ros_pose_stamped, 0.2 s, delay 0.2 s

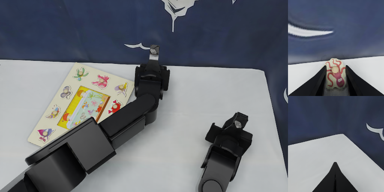R 395 -262 79, 87 -41 -26, -43 -90 1, 0. L 585 -39 27, 82 -8 -56, -10 -100 0, 34. Camera 96 -21 747, 47 1 -88, 3 -100 0
right_pose: {position: {x: 0.3954, y: -0.2618, z: 0.0789}, orientation: {x: 0.773, y: -0.171, z: 0.595, w: 0.136}}
right_gripper: {position: 0.0000}
left_pose: {position: {x: 0.5845, y: -0.0391, z: 0.0270}, orientation: {x: 0.883, y: -0.045, z: 0.467, w: 0.022}}
left_gripper: {position: 0.0337}

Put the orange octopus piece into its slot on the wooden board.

right_pose: {position: {x: 0.3952, y: -0.2616, z: 0.0788}, orientation: {x: 0.774, y: -0.171, z: 0.595, w: 0.137}}
left_pose: {position: {x: 0.5918, y: -0.0376, z: 0.0209}, orientation: {x: 0.884, y: -0.041, z: 0.466, w: 0.021}}
left_gripper: {position: 0.0351}
